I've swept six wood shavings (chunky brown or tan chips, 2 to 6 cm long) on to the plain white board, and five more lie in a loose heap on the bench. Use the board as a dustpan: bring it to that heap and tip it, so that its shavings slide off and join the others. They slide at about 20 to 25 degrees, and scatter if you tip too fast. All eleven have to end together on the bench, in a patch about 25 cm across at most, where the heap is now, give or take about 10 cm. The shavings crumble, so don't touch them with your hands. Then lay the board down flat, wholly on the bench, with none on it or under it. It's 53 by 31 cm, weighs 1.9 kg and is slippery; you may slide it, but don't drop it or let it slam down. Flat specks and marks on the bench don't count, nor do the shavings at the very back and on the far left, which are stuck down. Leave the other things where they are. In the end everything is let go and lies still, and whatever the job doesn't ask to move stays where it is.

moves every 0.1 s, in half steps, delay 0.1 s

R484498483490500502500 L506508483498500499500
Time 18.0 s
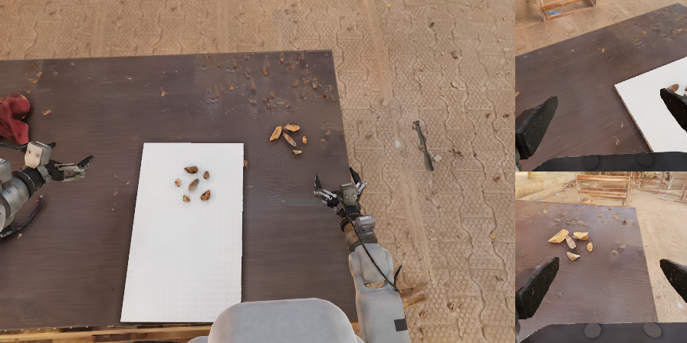C565 R558771378483527595598497519101e583762216 L394731371528558576594500465100e373693221

R466496465482498504500 L513514466496500496500
R450484453478496509500e521492493 L519520453495502493500
R448486447473496509500e530492499 L521518450495502493500e512516459
R452484453478496504500 L518518455496500494500e511502461
R449482454479496505500 L519520453496500496500
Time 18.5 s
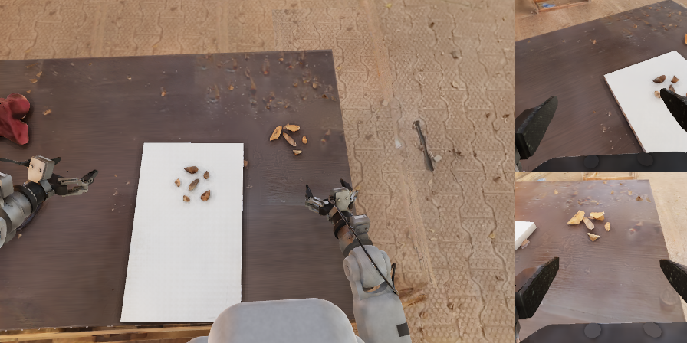C565 R550771368480545587598506519101e588760216 L397735362531560574594495465100e376698215

R448486452477496506500 L519524449494500495500
R451492451477492502500e651438582 L519520453494502495500
R445490448476492504500e600450581 L518520455496502496500e510488462
R447490449475494505500 L520524452496500494500e511478456
R450486457480494504500 L518528451494500495500
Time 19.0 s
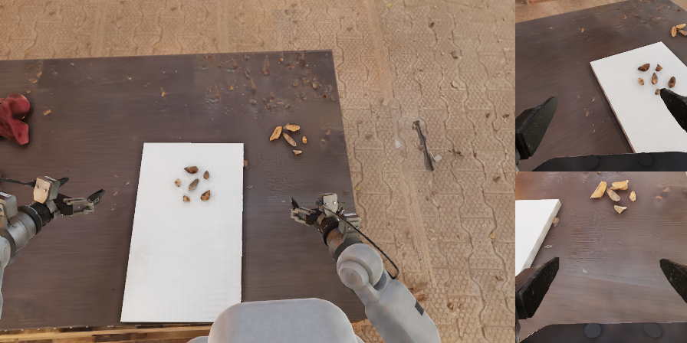C565 R537770354474564573597518519101e615750232 L402741349535562571593488465100e379699204

R452490458479496505500e522484563 L515528452494500495500
R448492452477496506500 L518526451494502495500
R454490457479496505500 L517526453494500495500e511472465
R450492457479496507500e494502553 L519526453494500495500e509460464
R450496453476496508500e493498559 L520536447493502496500
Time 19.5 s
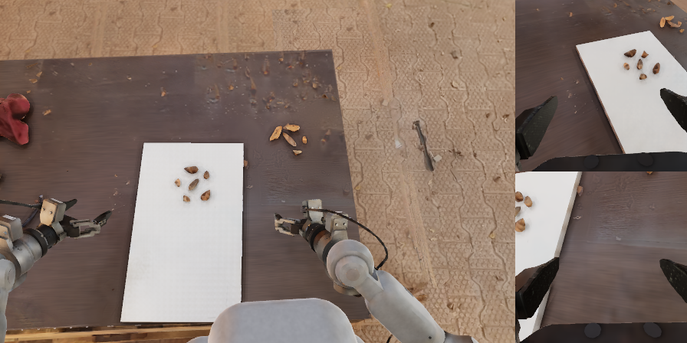C565 R526770342469575558595526517101e616749245 L406747338538563568592482465100e383697196

R456496458479496505500 L517532453494500495500
R455498460479496505500 L517532453494500495500e513470470
R448502452476496508500e492492561 L521536448495502493500e510458471
R453502459479498507500e506480564 L516536450494502495500
R462506461478498504500 L516536450492500494500
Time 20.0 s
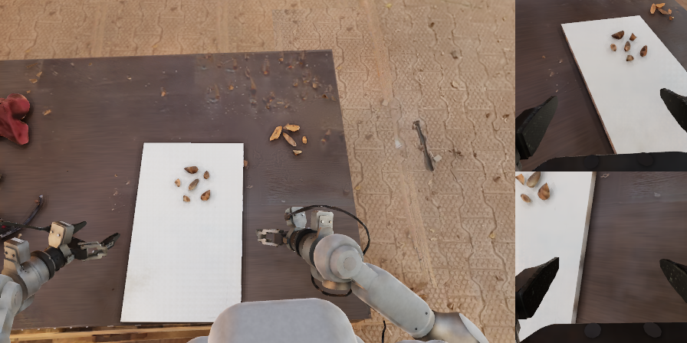C565 R513770329462584538592536512101e613749259 L411755325542565564591476465100e386689188

R454508453472498506500 L521540450492500494500
R454506457477498506500e493488550 L520538452494500495500e509466482
R457508461478498504500e501480552 L520538452494500495500e507460486
R456512453475496505500 L519544445492502494500
R458512459477496506500 L516540450494500495500
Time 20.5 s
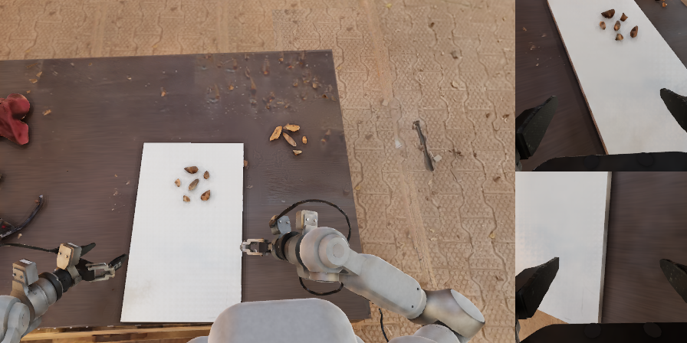C565 R502772316456588517590544505101e611746271 L416764314546565560589470466100e389684183

R458512459477498506500e496486536 L514540453494500495500
R462510463479498505500e500478540 L517536457494500495500
R472510470483498503500 L514532462494500495500
R477510475486500502500 L511526470
R482506482490500502500e508476529 L506518479
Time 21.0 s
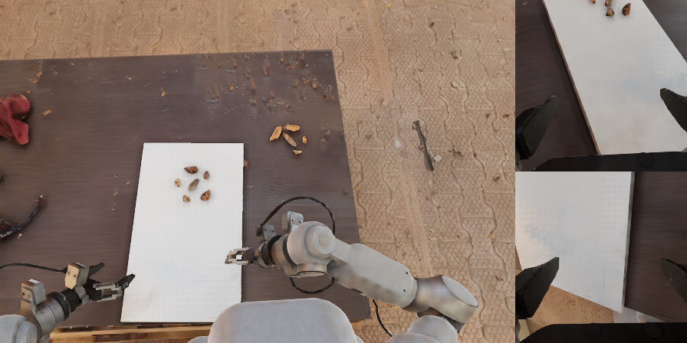C565 R493774307452588501588548499101e609744278 L419772305548566558588465467100e391682180

R486504484492498503500e518464536 L504516482496500498500
R493506492494498499500 L505512485
R489506490493500501500 L505512485
R487504489495500502500e510474525 L504512487499500497500
R488504487495500502500e515464532 L504512487
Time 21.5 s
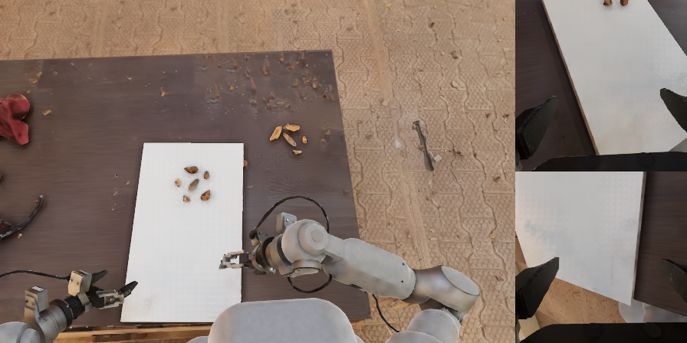C565 R490775304450587495587550497101e610740282 L420775301549566557587464467100e392681179

R496506494496500500500 L503512486
R493506492494500499500 L503510486496500498500
R494504495e504480520 L503508490
R496500498e507480517 L500504496
R503502504
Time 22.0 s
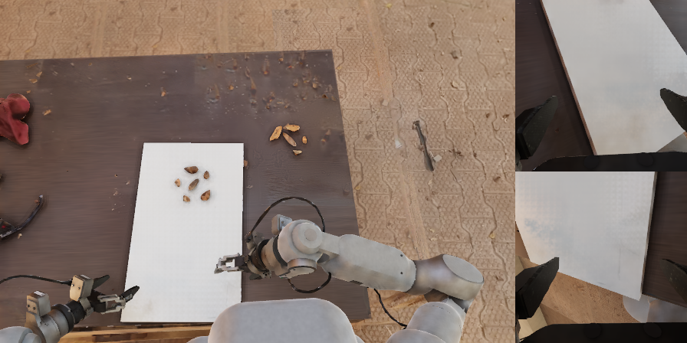C565 R487776301450586491587550495101e612735287 L421777299550566556587462468100e392681179

hold
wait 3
R496524503491500504500 L505528503498498504500
R494550504483500507500 L511554505496494507500
R495562506484502501500 L519558503497496505500
R489556504487502498500 L525548499
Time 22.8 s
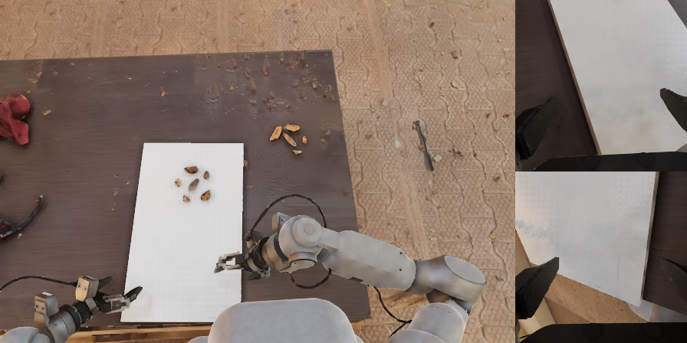C565 R487783302448584485585551490101e612736286 L422785299546569556589465471100e390682181

R478536500491500500500 L525534499
R478526500 L522524500
R474508498 L526508502501502498500
R478500496498500504500 L529498501
R481496497 L526494502
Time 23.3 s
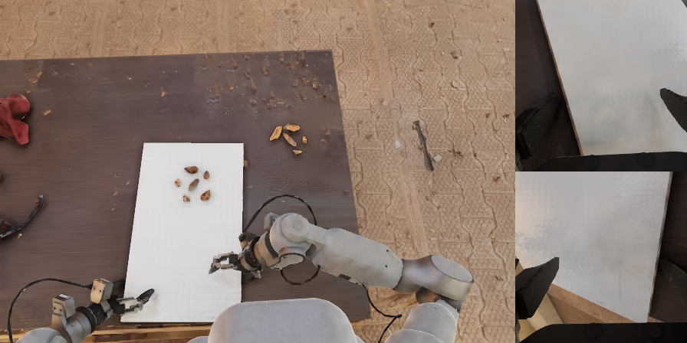C565 R482788302448583481585551488101e607739287 L428791299547569556589464471100e388684183

R482496500 L521494502501502498500
R480492499 L525492499
R479490498500498504500 L530490499501504494500
R477488497501498507500 L534488499501506494500
R475486496501500507500 L538486499502506492500
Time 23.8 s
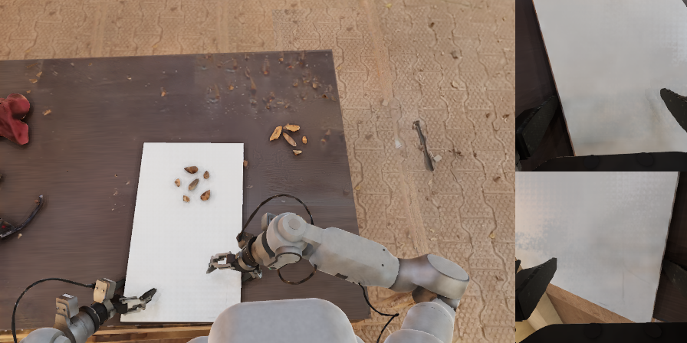C565 R481789302449584481586550488104e606739287 L428791299545569556589465471101e388684183

R475486496501500507506 L539486497502506492500
R477486497501500507500e496498507 L539486497501506494500
R478486496500500509500e496498507 L539486497501506494500
R478486496500500509500 L539486497502506492500
R478486496499500506500 L539486497502506492500
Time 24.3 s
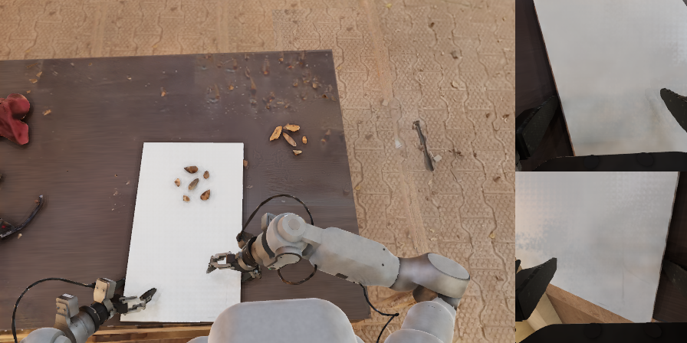C565 R481789302448584481586550488104e606739288 L428791300545569556589465472101e388685183

R478486496499498506500 L539486497502506492500
R476486495499498506500 L539486497502506492500
R476486495501498507500 L539486497502506492500
R478484496500500509500 L538486496501506494500
R478484496500500509500 L538486496501506494500
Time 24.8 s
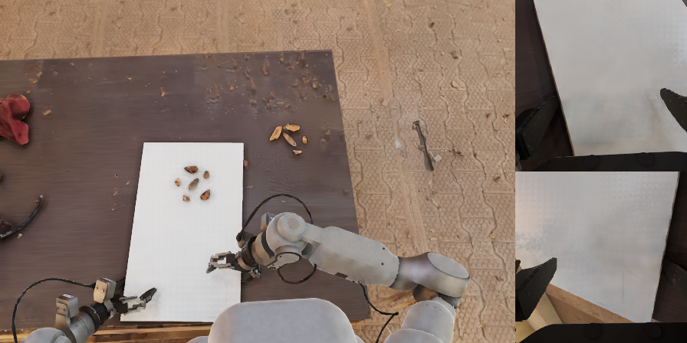C565 R481789302449584481586550488104e606739288 L428791300545569557589465472101e388685184

R470480489500502509500 L538484499500510491500
R464476482499504511500 L537482503501514489500
R456476480496508512500 L530482515503520490500
R500500500500500500500 L500500500500500500500
R500500500500500500500 L500500500500500500500
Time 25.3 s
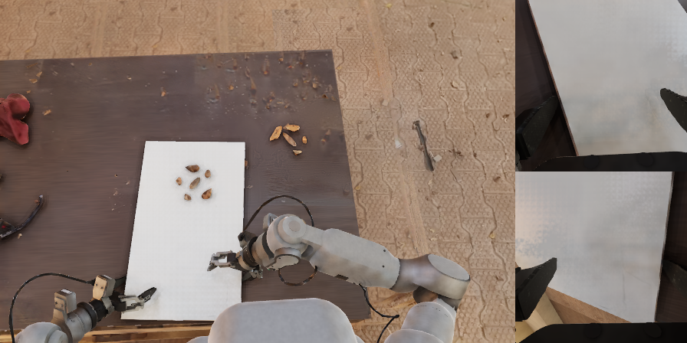C565 R481789303448584483586549484104e607739287 L428791301548569554587464468101e386685186

R513500506 L513496496
R509500504 L511498501
R504498502 L509496500
R499496497500500500514 L509496500
R499498497 L509496500
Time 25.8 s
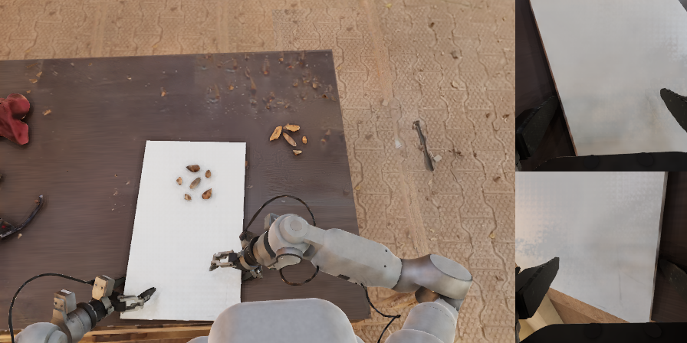C565 R482789304449584484586549484101e607739287 L428791300549569554587463467101e386685186

L509496500
L506498501
L504498500
hold
hold
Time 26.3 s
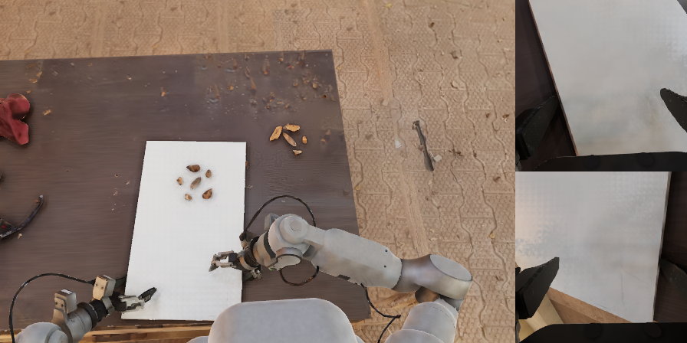C565 R482789303449584484586549484101e607739287 L429791300549569553587463467101e386685187

R501496498500496504500 L487496527501496503500
R502492496500492504500 L471494553500492504500
R503494499498494504500 L472496542502494505500
L477498547
R502500505 L480502562
L484500577
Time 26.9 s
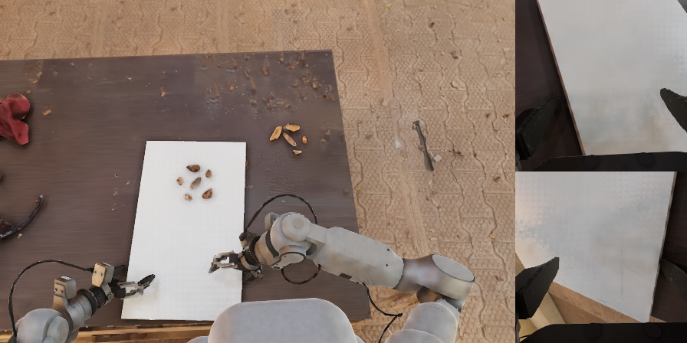C565 R482788303447583481585551487101e608738287 L427789312548569555588464469101e382687194

L484504546
L487506545
L488508559
L491504576
L488506546
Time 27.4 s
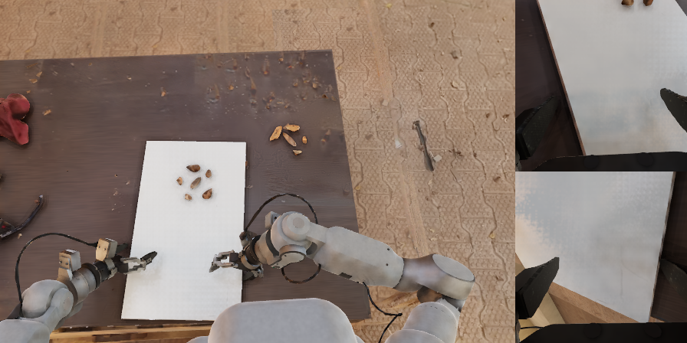C565 R482788303447583481585551487101e608738287 L427789325548568555588464469101e376687208

L494510539
L502512550
R494498499 L512504539499500502500
R488494496501500503500 L513504513498502499500
R485492495501502503500 L511502505499504497500
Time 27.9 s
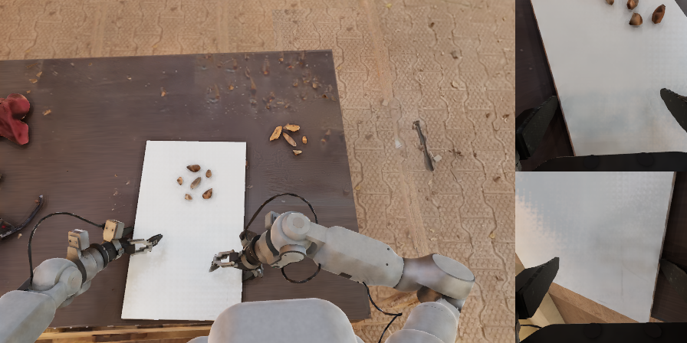C565 R482788303447583481585551487101e608738287 L429789336547569555588464469101e372682226

R479492494498506504500 L513498504501508498500
R470492492498510504500 L514496512499512497500
R464490491497514505500 L513496518498518499500
R456488489497520505500 L516498526498524499500
R451488491497524505507 L515498532496528498500
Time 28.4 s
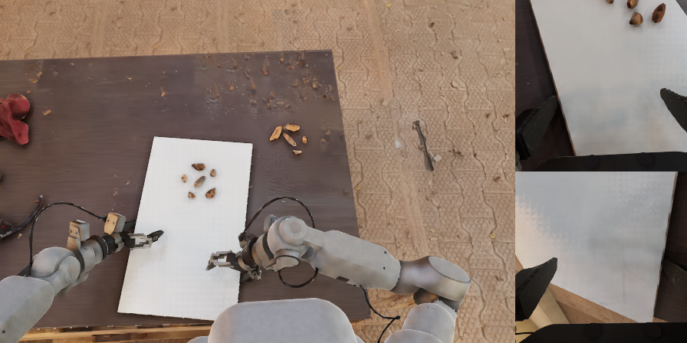C565 R479789303446583487583550475104e605741286 L430789341553569550584464460101e372677238

R446486491496526507500 L513502533496530498500
R445484495498526508500 L513504533496530498500
R445484499498526508500 L513504531496530500500e527478607
R443484503498528508500 L513504531496530500500e531484603
R444484505498528508500 L514506530496530500500
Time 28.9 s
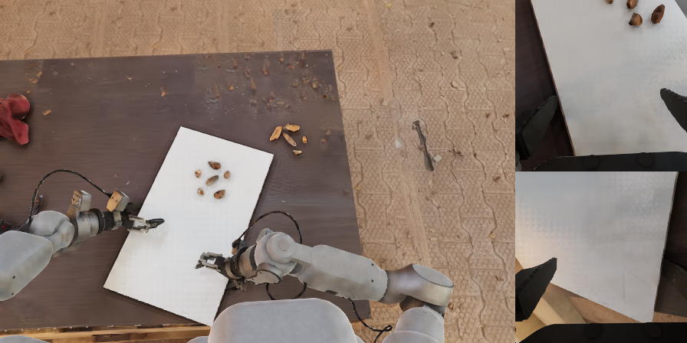C565 R471789302444583496575549456104e599747283 L432789350563569535573463442101e376671261

R444484510500528509500 L514508530497530501500
R445484513500528509500 L519506530497530501500
R448486514501526507500 L519506525496528500500
R462486514502518505500 L515506514497520501500
R470486516502516505500 L513506511497516501500
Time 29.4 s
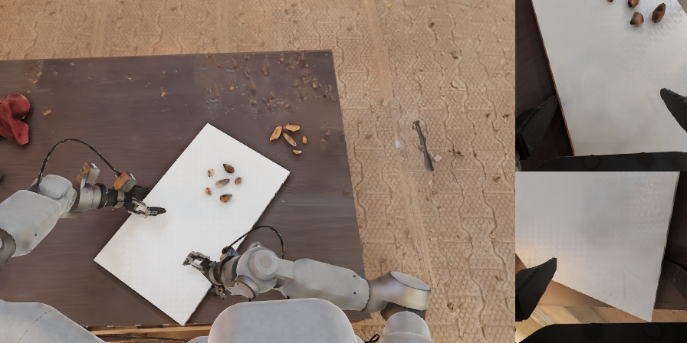C565 R460789303442581507561549438104e589753280 L435789359569570517556463426101e385672282

R471488517502516505500 L513506506496516500500
R470490516504516506500 L514506507497516501500
R477490515504512506500 L513506504498512499500
R479490516503510504500 L513504502498512499500
R479490516503512504500e469520478 L513504502498512499500
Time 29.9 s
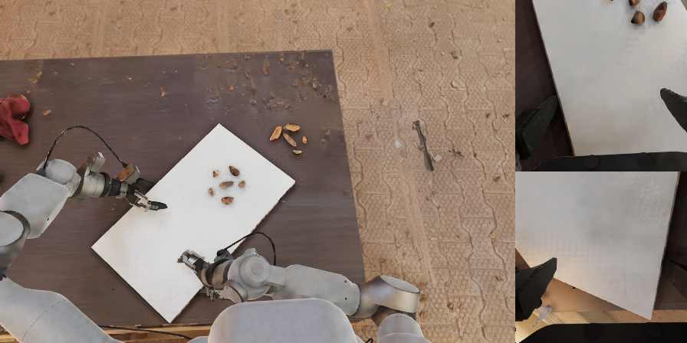C565 R456788304442580512553549431104e584756278 L436789362570571509549462421101e390674290

R479490516503512504500e466524470 L514504503498512499500
R481490515503512504500 L513504500496510498500
R486490515503510504500 L512504499498508499500
R488490514503506504500 L511504496
R491492513e490506493 L510504494
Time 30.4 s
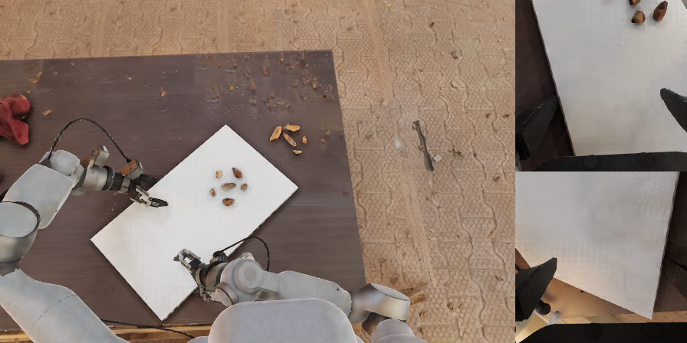C565 R453788304442580516548549428104e580759274 L438790363570571505544462418101e393675293

R494492513 L508504493
R496492513 L508504493
R496492513 L508504493
R496492513 L508504493
R496492513 L508504493
R496492513 L508504493
R503498504503502499500 L481502497499502502500
R507504495499504497500 L454500502501502503500
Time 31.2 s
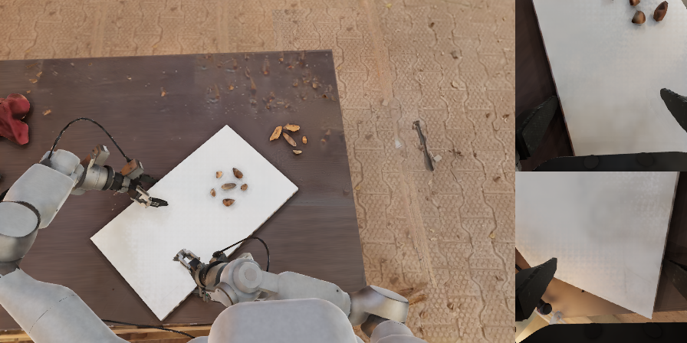C565 R453788304442580516548549427104e579759273 L437789363570571504543462418101e393676293

R506502496 L436500484
R502500496e496510478 L428500470
R500500496e493512474 L427498459
R496498494 L457498479
R497496496 L461500476
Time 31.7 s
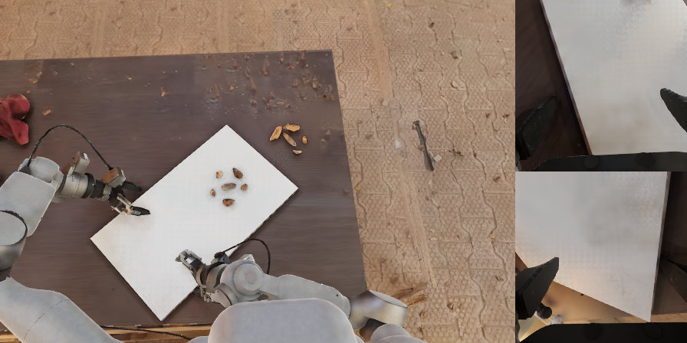C565 R454789304443581517547548426101e578760271 L424789356570572503543462418101e388675288

R497496496 L453500463
R497498496 L436504450
L459504470
Re496506482 L470502474
Re496508482 L473502469
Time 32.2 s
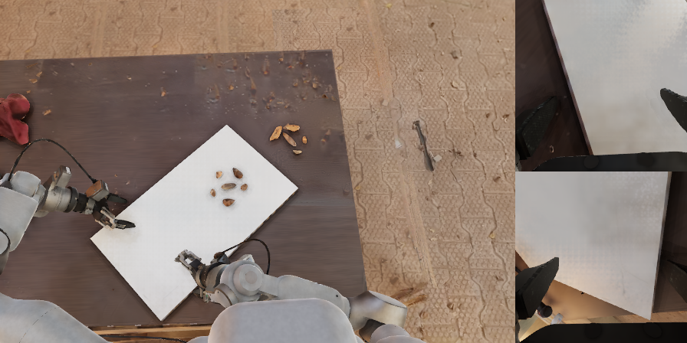C565 R454789304443581517547549426101e578761270 L416789347570572503542462418101e384675282

L467506463
L477504479
R497494510502500501500 L493502487
R495492515504500502500 L503502486500500500500
R495490515 L504502484
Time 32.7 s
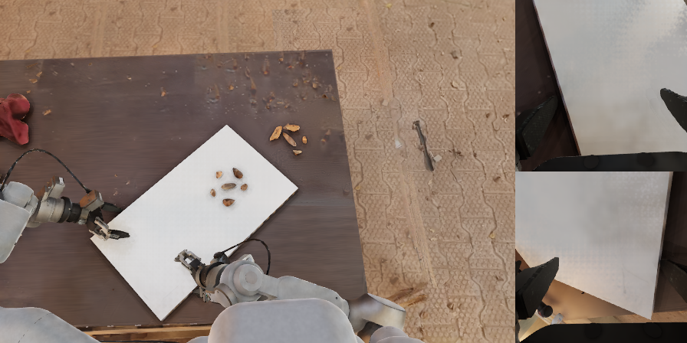C565 R453788304443580517547549427101e577761269 L414790340570571503542462418101e382673277

R495492515 L502502487
R493490519505502503500 L506502483496502498500
R491486522507504504500e491504491 L508502479495504497500
R491484527506504505500 L512502477495504497500
R489482530506504505500 L515504474494504495500
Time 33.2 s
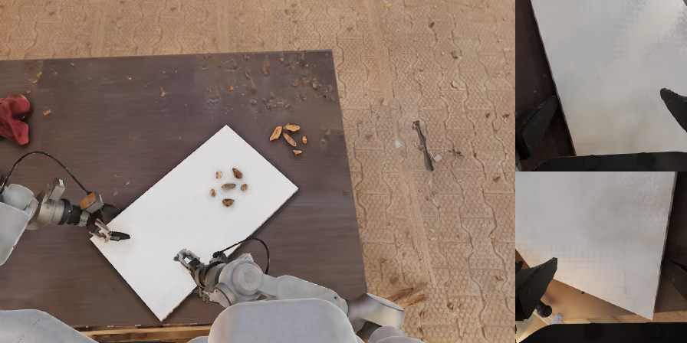C565 R453788304443580516548549427104e577761269 L414790339570572503543463418101e381673276

R491480531508504506500 L518504473494504495500
R491480531509504504500 L518504473496504496500
R491480531509504504500 L518504473495506497500
R491480531509504504500 L516504472493506496500
R491480531509504504500 L516504472493506496500
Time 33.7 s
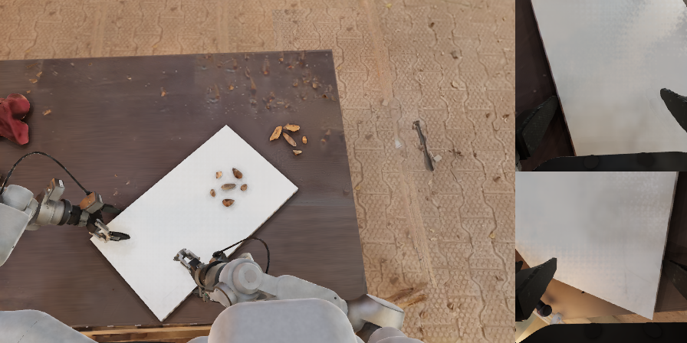C565 R453788304443580516548549427104e576762268 L414790339570572504543463418101e381673276

R491480531509504504500 L518504473493506496500
R491480531509506504500 L518504473494506495500
R491480531508506506500 L518504473494506495500
R491480531508504506500 L518504473495504497500
R491480531509504504500 L518504473495504497500
R491480531509504504500 L518504473494506495500
R491480531509504504500 L516504472494506495500
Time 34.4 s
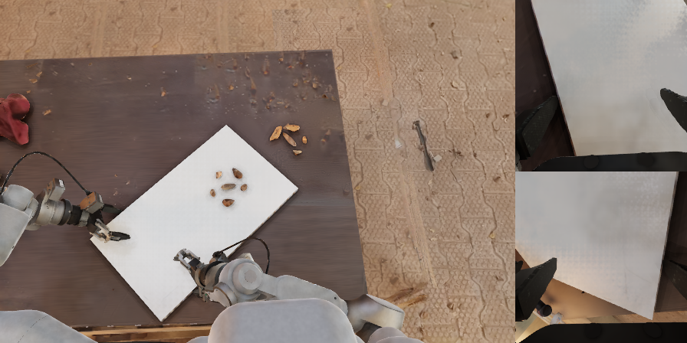C565 R453788304443580516548549427104e576762268 L414790339570572504543463418101e381673276

R491480531508504506500 L516504472493506496500
R491480531508504506500 L518504473493506496500
R491482531509506504500 L518504473493506496500
R491482531509506504500 L518504473495506497500
R491480531509504504500 L518504473495506497500
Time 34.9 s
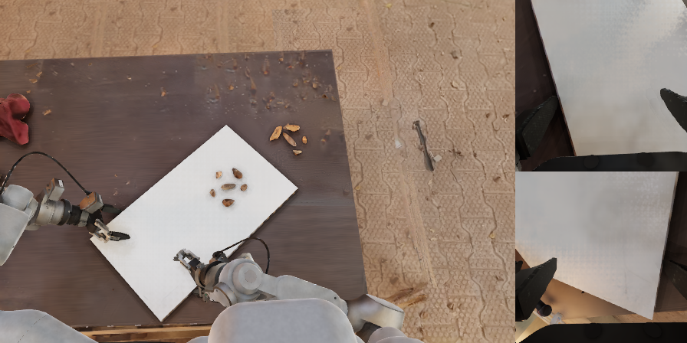C565 R453788304443580516548549427104e576762268 L414790339570571504543463418101e381673276

R491480531508504506500 L518504473493506496500
R491480531508504506500 L518504473494504495500
R491480531508506506500 L518504473494504495500
R491482531509506504500 L518504473494506495500
R491482531509504504500 L518504473493506496500
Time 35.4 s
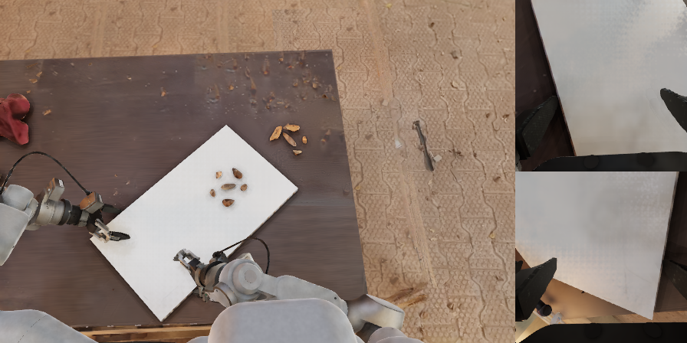C565 R453788304443580516548549427104e576762268 L414790339570571504543463418101e381673276

R491480531509504504500 L518504473493506496500
R491480531507504504500 L518504473495506497500
R491480531506504505500 L518504473495506497500
R491480531508504506500 L518504473494506495500
R491480531508506506500 L518504473494504495500
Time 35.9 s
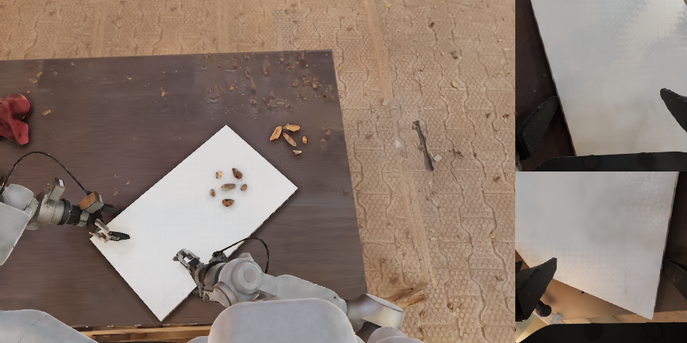C565 R453788304443581516548548427104e576762269 L414790339570572504543463418101e381673276

R491480531509506504500 L518504473493504496500
R491480531509506504500 L518504473493506496500
R491480531509504504500 L518504473496506496500
R491480531508504506500 L518504473496506496500
R491480531508504506500 L518504473493506496500
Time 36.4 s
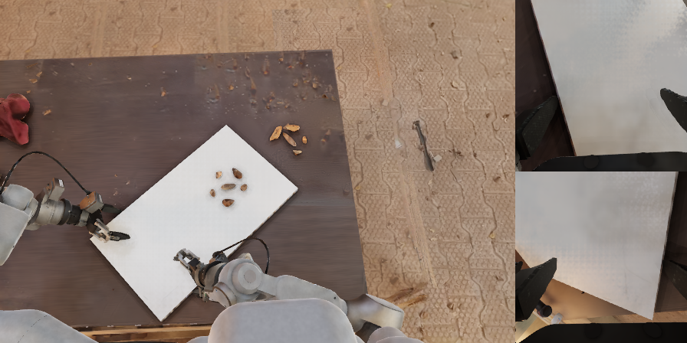C565 R453788304443581516548548427104e576762268 L414790339570572504543463418101e381672276

R489474535510504507500 L520500474495504497500
R488468537512504508500 L523498476496502496500
R488454537508504511500 L525484477492502498500
R489442539507504513500 L525470477488504501500
R494426544504506513500 L527452482487506503500
